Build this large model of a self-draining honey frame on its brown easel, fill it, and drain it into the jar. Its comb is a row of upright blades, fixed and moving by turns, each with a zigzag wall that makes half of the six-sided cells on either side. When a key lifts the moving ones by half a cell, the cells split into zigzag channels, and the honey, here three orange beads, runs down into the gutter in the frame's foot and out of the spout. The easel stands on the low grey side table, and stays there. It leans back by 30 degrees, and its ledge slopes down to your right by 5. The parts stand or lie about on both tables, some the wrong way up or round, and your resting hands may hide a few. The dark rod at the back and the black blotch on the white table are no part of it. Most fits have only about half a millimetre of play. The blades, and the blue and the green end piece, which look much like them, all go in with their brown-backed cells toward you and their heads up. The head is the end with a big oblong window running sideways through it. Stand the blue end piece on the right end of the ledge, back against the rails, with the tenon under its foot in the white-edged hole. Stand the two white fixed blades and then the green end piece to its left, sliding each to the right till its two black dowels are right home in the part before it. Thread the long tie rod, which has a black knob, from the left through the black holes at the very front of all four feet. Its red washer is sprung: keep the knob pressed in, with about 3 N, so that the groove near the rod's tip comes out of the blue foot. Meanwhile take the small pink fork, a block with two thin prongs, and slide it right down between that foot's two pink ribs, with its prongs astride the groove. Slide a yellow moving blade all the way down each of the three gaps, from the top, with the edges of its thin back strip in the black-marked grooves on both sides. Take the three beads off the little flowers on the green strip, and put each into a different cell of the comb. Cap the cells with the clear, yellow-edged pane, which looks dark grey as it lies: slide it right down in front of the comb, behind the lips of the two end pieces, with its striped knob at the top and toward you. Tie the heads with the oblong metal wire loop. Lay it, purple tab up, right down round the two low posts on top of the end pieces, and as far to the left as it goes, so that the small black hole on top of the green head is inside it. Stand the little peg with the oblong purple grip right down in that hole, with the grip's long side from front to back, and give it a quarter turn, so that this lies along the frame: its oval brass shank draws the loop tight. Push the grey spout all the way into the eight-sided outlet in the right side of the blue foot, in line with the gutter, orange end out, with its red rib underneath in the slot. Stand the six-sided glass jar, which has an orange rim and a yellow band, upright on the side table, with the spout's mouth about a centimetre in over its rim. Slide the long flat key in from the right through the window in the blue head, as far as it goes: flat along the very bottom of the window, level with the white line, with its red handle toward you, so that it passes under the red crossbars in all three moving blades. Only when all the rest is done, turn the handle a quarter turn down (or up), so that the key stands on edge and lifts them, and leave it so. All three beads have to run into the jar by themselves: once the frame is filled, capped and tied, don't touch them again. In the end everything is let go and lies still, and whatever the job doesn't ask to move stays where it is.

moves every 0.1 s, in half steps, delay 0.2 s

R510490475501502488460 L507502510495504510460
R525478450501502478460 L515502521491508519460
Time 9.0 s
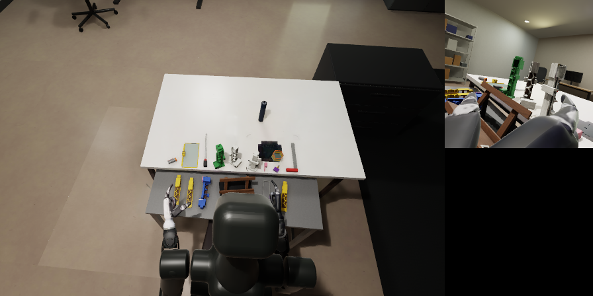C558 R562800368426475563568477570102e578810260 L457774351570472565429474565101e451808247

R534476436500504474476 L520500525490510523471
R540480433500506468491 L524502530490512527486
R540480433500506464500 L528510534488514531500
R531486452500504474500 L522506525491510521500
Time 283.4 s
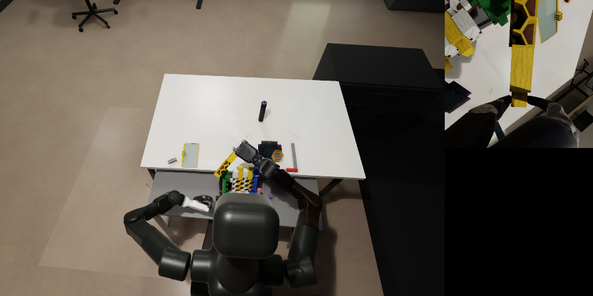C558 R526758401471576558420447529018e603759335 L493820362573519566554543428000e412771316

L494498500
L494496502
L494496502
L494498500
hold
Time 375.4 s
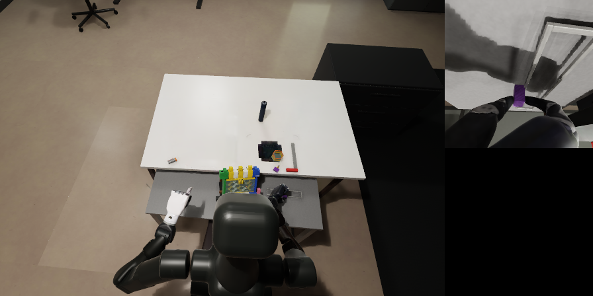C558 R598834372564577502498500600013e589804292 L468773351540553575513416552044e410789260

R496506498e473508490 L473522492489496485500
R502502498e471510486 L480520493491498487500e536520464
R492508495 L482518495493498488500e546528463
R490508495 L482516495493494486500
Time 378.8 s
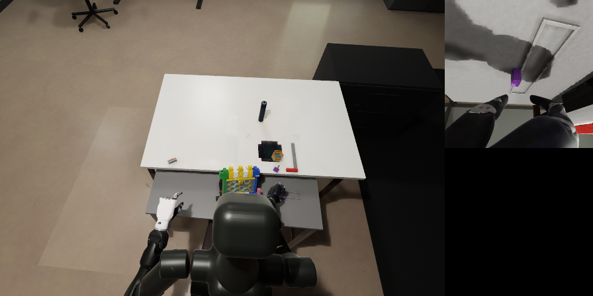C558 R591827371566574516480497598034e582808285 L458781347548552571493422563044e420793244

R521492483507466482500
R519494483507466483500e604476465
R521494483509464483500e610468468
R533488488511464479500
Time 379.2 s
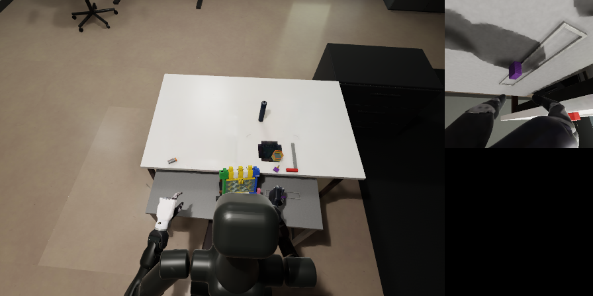C558 R589826368564567537454494589035e595806276 L458781347548552571493422563044e420793244

R535494486509468479500
R523504484507466480500
R521506485509464481500
R523508484507464482500
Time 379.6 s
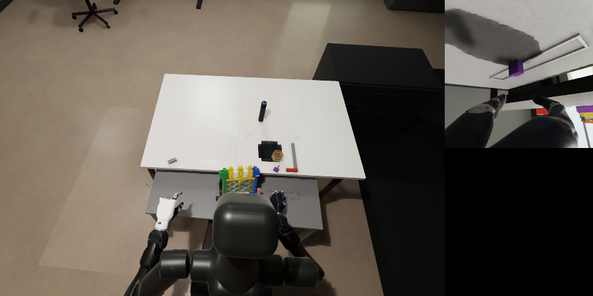C558 R591825367558557558432494573035e610801270 L458781347548552571493422563045e420793244

R525510486507466480500
R523510488509466481500
R521514487509466481500
R519518487507466482500
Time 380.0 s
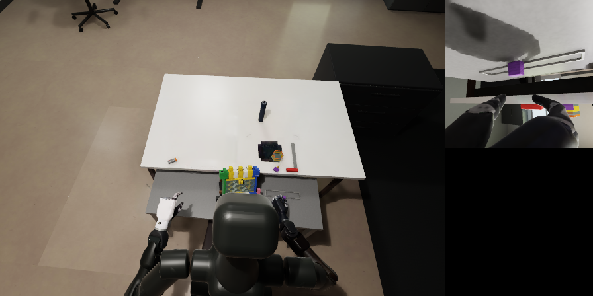C558 R592827364545547576415497552035e620795266 L458781347548552571493422563045e420793244

R517520491507464482500
R518518495509464481500
R518518503507476485500
R517512511505486490500
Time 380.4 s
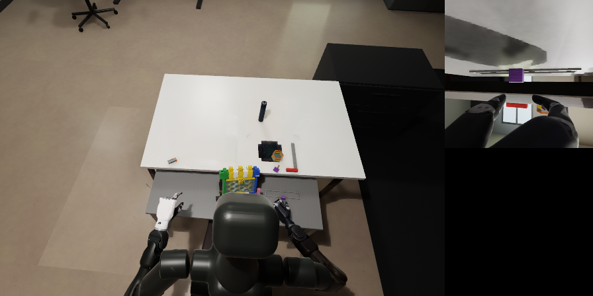C558 R593832361528539588404504528035e626790265 L458781347548552571493422563045e420793244

R509508513504490494500
R505508514504490496500e486512505
R505506514504490496500e482516503
R499514510502494498500
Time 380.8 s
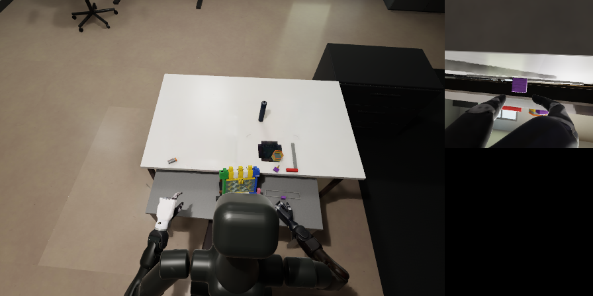C558 R595834363521536591402509520035e627790267 L458781347548552571493422563045e420793244

R494512504
R496502504
R496496504
R496496504
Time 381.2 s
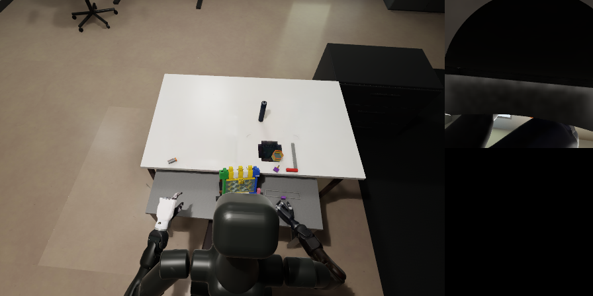C558 R596837363520536591402509518035e625791267 L458781347548552571493422563045e420793244

R496496504
R496496502
R498496502
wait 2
R501500512500496500500
R503502520500494500500
R506500524
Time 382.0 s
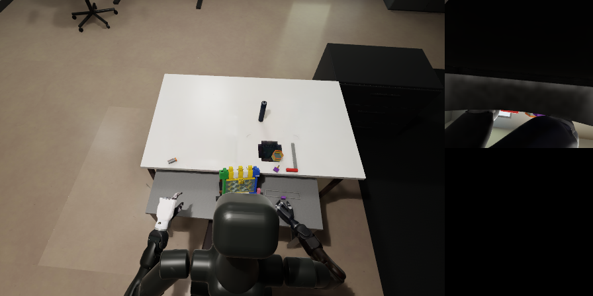C558 R595836364518535592402510516035e625791269 L458781347548552571493422563045e420793244

R503500520
R501504516e482514507
R503506516e480516507
R501510514
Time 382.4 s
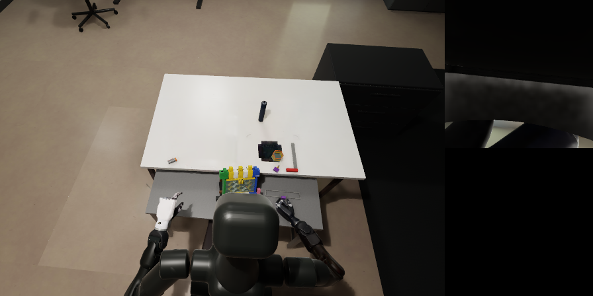C558 R596836368516534593401510514035e624792272 L458781347548552571493422563045e420793244

R497512508
R498504506
hold
R500502500500500500462
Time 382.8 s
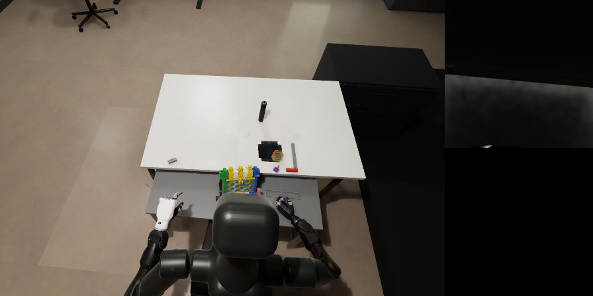C558 R596837370517534592401509515035e622793273 L458781347548552571493422563045e420793244

R500502500500500500462
R500504500498500500483
R502502500498500500483e492506495
R502502500500500500483e492506495
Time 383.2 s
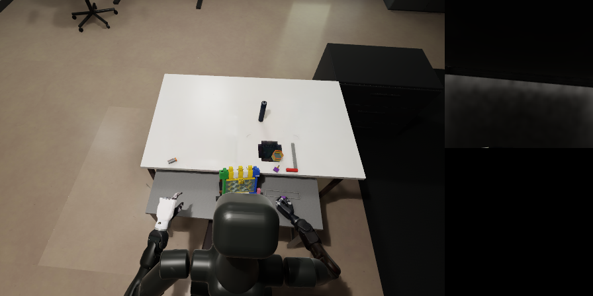C558 R596837371517534592401509515023e621794273 L458781347548552571493422563045e420793244

R498502498
R498502498
hold
hold
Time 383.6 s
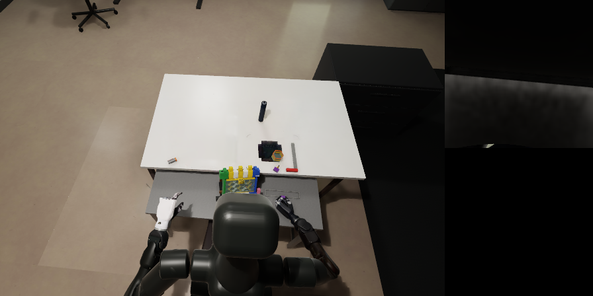C558 R596837371516534593401509514023e621794273 L458781347548552571493422563045e420793244

hold
hold
hold
hold
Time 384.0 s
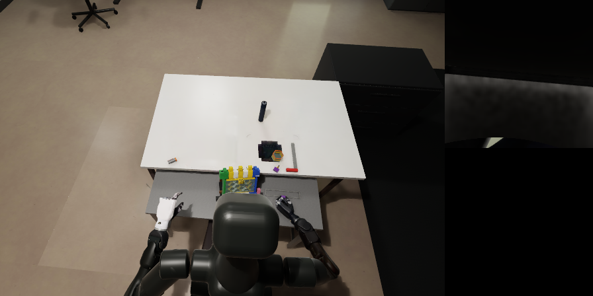C558 R596837371517534593401509514023e621794273 L458781347548552571493422563045e420794245

R502490498 L525512510496508502460
R504480498 L550524521494516506460
R506472498 L564530530495520508481
R512480499 L544516521498512506500
R513472507 L544514521499514508500e515520539
